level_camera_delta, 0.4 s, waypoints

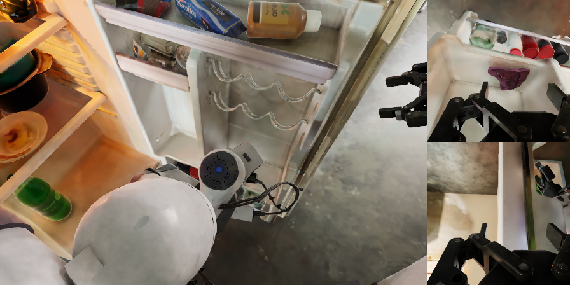R 343 422 375, -72 60 36, -44 0 -90, 88. L 53 740 354, 14 90 40, -98 5 21, 88. Camera 1218, 0 84 54, 100 0 0

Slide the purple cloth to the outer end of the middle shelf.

R469499513500499500500 L510537552507467502501
